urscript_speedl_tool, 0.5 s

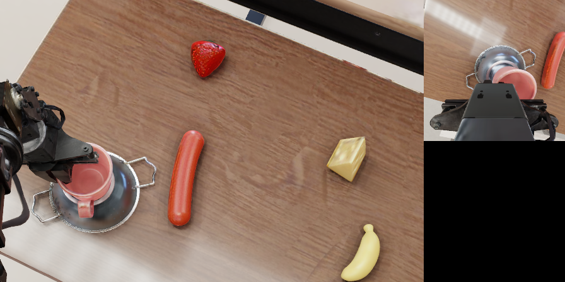R -161 688 236, 13 99 -1, 99 -13 -3, 5. Camera 771, 0 93 36, 100 0 0

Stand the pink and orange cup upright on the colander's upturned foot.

speedl(in_tool([0.001, -0.002, 0.016, 0.00, -0.02, 0.00]), a=5)
rq_move(255)
